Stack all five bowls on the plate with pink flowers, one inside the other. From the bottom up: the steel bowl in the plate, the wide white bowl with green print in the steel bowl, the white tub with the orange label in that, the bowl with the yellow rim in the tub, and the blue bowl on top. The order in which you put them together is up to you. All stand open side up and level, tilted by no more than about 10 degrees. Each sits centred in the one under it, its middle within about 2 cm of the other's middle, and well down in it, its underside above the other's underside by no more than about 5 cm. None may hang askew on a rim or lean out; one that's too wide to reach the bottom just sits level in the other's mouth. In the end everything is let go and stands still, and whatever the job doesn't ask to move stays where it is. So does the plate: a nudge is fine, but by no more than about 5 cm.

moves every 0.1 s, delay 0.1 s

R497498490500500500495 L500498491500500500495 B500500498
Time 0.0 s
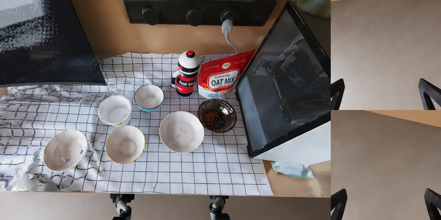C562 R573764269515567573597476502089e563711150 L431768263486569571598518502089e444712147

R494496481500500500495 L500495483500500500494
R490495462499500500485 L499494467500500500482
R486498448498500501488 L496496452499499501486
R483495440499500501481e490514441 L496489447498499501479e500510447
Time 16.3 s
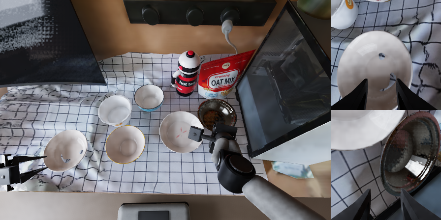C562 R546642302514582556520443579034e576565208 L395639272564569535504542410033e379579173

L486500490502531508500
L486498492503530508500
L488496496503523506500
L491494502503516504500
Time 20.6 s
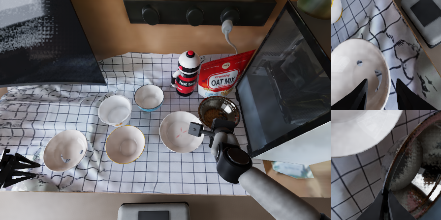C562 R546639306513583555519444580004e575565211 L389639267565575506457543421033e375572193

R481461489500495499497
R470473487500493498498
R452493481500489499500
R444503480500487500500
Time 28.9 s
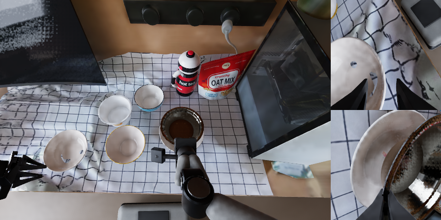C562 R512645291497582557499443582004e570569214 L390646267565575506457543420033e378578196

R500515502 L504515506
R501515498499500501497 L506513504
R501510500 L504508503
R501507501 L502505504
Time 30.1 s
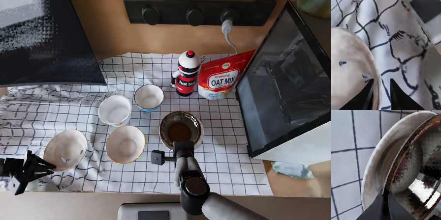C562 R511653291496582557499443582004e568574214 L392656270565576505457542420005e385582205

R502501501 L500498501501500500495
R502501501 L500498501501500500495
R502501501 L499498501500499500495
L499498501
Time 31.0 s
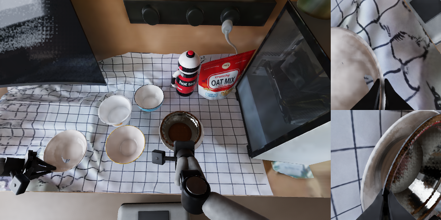C562 R512654292496582557499443582005e568574213 L393656270564576505456542421005e385582205

R500499500500500500511
hold
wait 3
R500490493 L500491500
R500481488 L500482500
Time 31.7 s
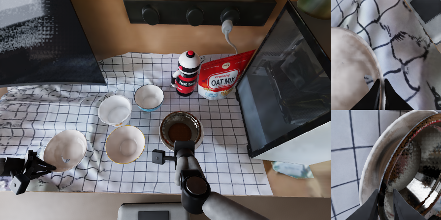C562 R511652292495582558499442582016e569572213 L393656270565576505457542420005e383581202

R507476482499502501500 L498465500
R514476480498503501500 L497450501
R532482478497506505500 L500446501
R546489477497509509500 L503450500
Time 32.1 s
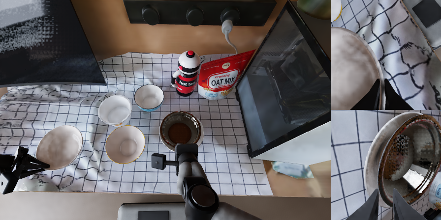C562 R514642286492581557505443582016e575563209 L394639271565575505458542420005e376573195

R559495471496511510506 L518462502500502501495
R561499463493512512506 L530472505500504501495
R562495464494512512507e511424489 L547482509501504500495
R565492468495512511500 L555486511501504500495e501499506
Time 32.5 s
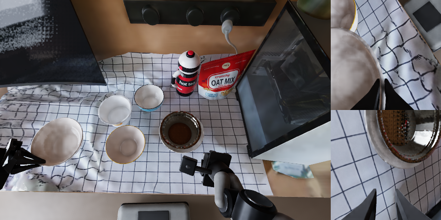C562 R535639275484582555529451582023e583543201 L406628272564577502454541421005e371564192

R568489472495513511505 L559487513502505499495e505507510
R569485477497513510500 L560485515503505499495
R565488472496513511505 L560485517503505500495
R564490470495513512500 L561485516502505500495
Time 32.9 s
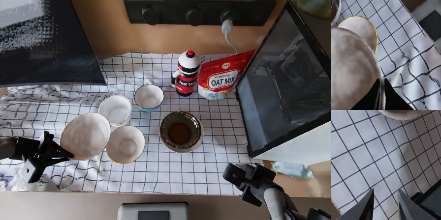C562 R559635265477581554551463578028e582523198 L430625277564576499451541423005e374569196

R561489472495512512500 L561488516502505500495
R558490473495511511500 L562489516502506499495
R544493478496509509500 L562491516502506499495
R532495482497507507500 L563493517503505499495
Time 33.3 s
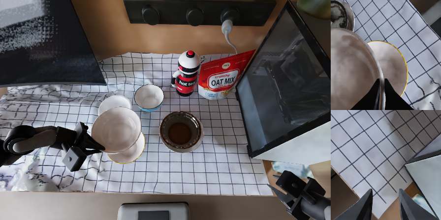C562 R583630257472580554567477570030e580516197 L457625283564576494445541427005e385580206

R515498488498504504500 L562497517503504500495
R506500493 L562499516502505500495
R502500496 L562501516501505499495
R502500496 L562502516502505499495
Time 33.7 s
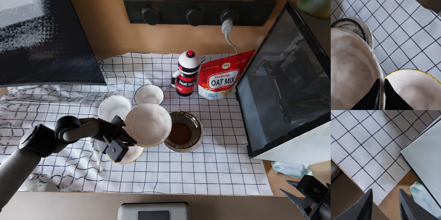C562 R585630256471579554569479569030e580516197 L478628288564576491442541430005e398587215

R502500496 L558502514502505499495e540502530
R502500497 L555502513502504499495e538498528
R501500498 L540498513503503499495
L529495510502502499495
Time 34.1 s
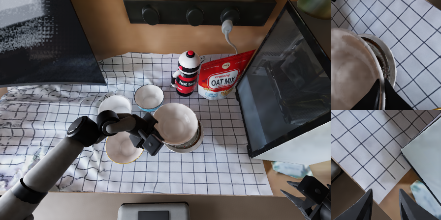C562 R585630255471579553570479569030e580516197 L498633292563577488438540433005e411589225

L515494507
L507494504
L503495502
L502495502
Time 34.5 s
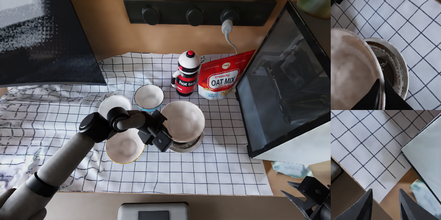C562 R585630255471580553570480569030e580516197 L501632294564576488438541433005e415589227

L502495502
L502495502
L502496502
L502497501
L501498500
hold
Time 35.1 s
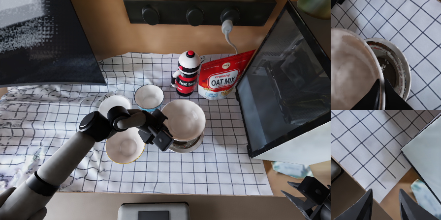C562 R585630255471580553570480569030e580516197 L502631294564576488438542434005e415589228

hold
L499512499500500501495
L499524497500500502495
L499521496
L500517497
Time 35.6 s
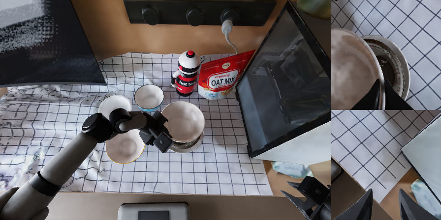C562 R585630255471580553570480569030e580516197 L501638293562578488437540434005e416589228

L502514499
L501514499
L500513498
L500511499
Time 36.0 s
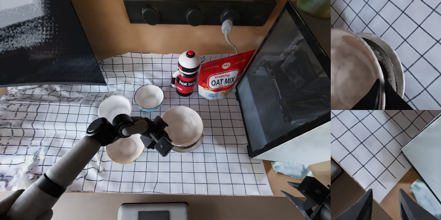C562 R585630255471580553570480569030e580516197 L502644293562578488436541434005e418590227

L501506500
L501504500
L500505501
L499507501
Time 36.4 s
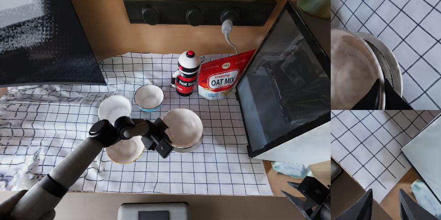C562 R585630255471580553570480569030e580516197 L502646293562578488436541435005e419590227

L499508501
L499504502
hold
hold
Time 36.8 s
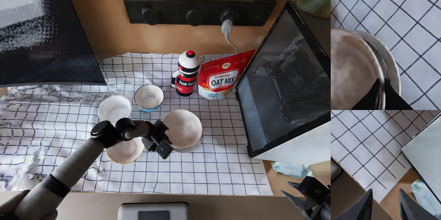C562 R585630255471580553570480569030e580516197 L502648293562578488436541434005e420591228

hold
hold
hold
hold
hold
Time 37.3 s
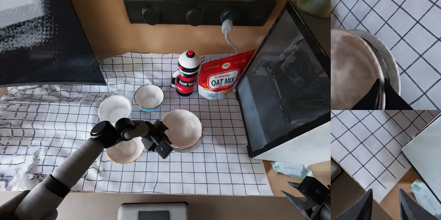C562 R585630255471580553570480569030e580516197 L502649293562577488437540434005e420591228

L500499500500500501514
L500499500500500501512
L500500499500500501510
L498503498
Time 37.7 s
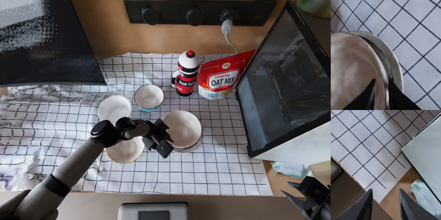C562 R585630255471580553570480569030e580516197 L503647293563577488437541434015e419591227

L498502498
L498502498
L496491496
L494480493
L487477494500500501500
L481480496501499503500
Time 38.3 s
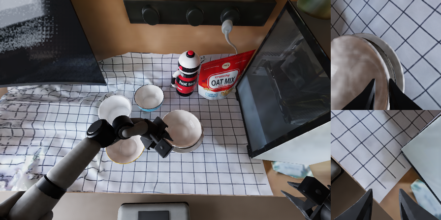C562 R585630254471580553570480569030e580516197 L500639293563577490438542434016e414590225

L465491504502495507500
L454498512504491509500
L442502518506489511507
L437501522507488512507
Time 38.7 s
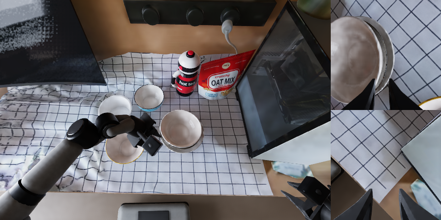C562 R585630254471580553570480569030e580516197 L485636296555583500440540431018e405588222

L436501522507487512508
L437501522507487512505
L437501521507487512506
L437500521507487512500
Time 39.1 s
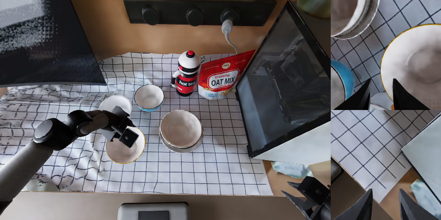C562 R585630254471580553570480569030e580516197 L460636305539590518447538424026e395583218

L440499521507488511505e480483493
L442499520507489510500e482484495
L454499516506491509500
L465497514505493507500
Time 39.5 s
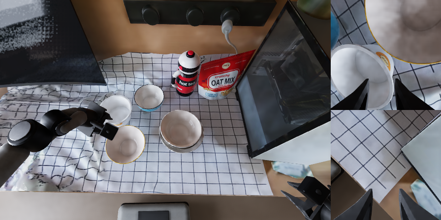C562 R585630254471580553570480569030e580516197 L437637312522593530454537419030e389579215

L483499506502497503500
L493498502
L498499501
L497499501
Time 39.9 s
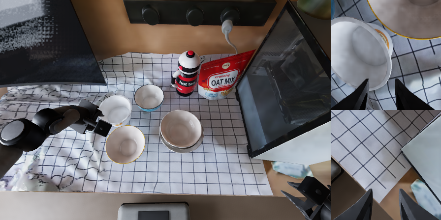C562 R585630254471580553570480569030e580516197 L434636314519593533455538419030e388578214

L497499501
L498499501
hold
L498509503
L497519505
L498524505
L505520504
L505517503
